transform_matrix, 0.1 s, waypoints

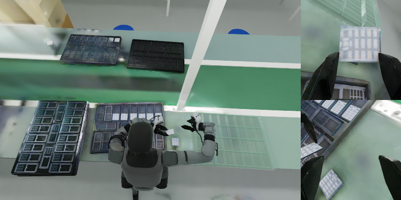R 264 -256 128, 33 73 -60, 69 -61 -38, 68. L 207 -134 99, -17 -92 -35, -85 -4 53, 51. Camera -168 -34 1167, 50 2 -87, 7 -100 2
right matrix: 0.642 0.693 0.328 0.264 0.289 -0.615 0.733 -0.256 0.710 -0.376 -0.595 0.128; gripper: 0.068
left matrix: 0.497 -0.850 -0.175 0.207 -0.392 -0.041 -0.919 -0.134 0.774 0.525 -0.354 0.099; gripper: 0.051

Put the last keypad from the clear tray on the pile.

right matrix: 0.556 0.809 0.192 0.281 0.726 -0.585 0.363 -0.297 0.406 -0.062 -0.912 0.113
left matrix: 0.125 -0.992 -0.018 0.175 -0.707 -0.076 -0.703 -0.128 0.696 0.101 -0.711 0.062; gripper: 0.040
